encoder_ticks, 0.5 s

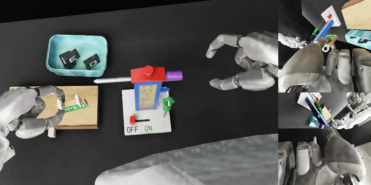R joints 96 -77 -15 124 -73 -8 -18, 401 -139 286, 8 61 -79, -99 12 0, 47, tips -51 -68 199, -49 -126 200, -24 -79 96, -4 -83 91, 16 -88 80. L joints 8 -44 83 102 -110 24 12, 404 194 187, 2 -69 -72, 100 4 -1, 9, tips -39 85 192, -41 102 193, -25 76 99, -5 79 94, 14 82 84. Camera 191 54 871, 31 -5 -95, -17 -99 0
3142,1168,1880,3457,1223,1958,1839,47,-51,-68,199,-49,-126,200,-24,-79,96,-4,-83,91,16,-88,80,2136,1548,2990,3209,802,2317,2183,9,-39,85,192,-41,102,193,-25,76,99,-5,79,94,14,82,84

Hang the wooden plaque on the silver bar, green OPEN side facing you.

3142,1168,1880,3457,1223,1958,1839,50,-51,-69,199,-48,-126,200,-24,-79,96,-4,-83,91,16,-88,80,2239,1541,2934,3150,790,2366,2255,7,-40,85,192,-41,102,193,-25,76,99,-5,79,94,14,82,84
